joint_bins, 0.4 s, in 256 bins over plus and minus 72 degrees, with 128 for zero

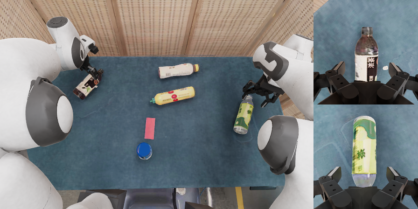R joints -2 42 -14 -87 10 103 131, 582 -385 95, -40 11 -91, 25 97 0, 85. L joints 12 29 6 -110 -4 139 1, 600 437 96, 0 0 -100, -43 -90 0, 85. Camera 170 36 888, 37 4 -93, 16 -99 2

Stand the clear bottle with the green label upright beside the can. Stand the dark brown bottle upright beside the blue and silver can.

128 128 128 128 128 128 128 255 128 128 128 128 128 128 128 255
